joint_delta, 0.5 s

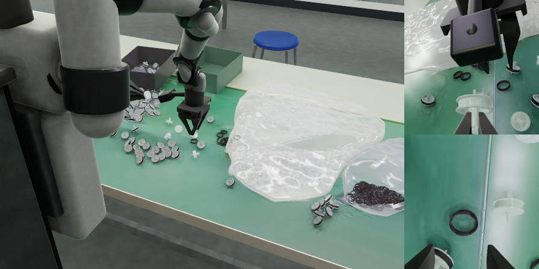R joints -78 4 -112 -57 48 26 -38, 461 -71 48, -2 2 -100, 100 0 -2, 33. L joints -25 42 -46 -66 36 -49 -59, 462 100 123, 13 -98 -14, -95 -9 -29, 4. Camera -441 -506 692, 76 34 -55, 41 -91 0

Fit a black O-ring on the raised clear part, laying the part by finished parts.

R507495500508495498505501 L507500498495525518487496
